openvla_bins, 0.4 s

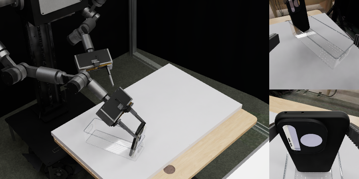R 15 161 1634, 72 69 9, -45 56 -69, 78. L -147 -17 1780, 32 86 -40, -94 22 -27, 92. Base. Camera 1300, 0 -78 -62

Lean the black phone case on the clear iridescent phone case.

128 128 128 128 128 128 118 128 128 128 128 128 128 255 128 128 128
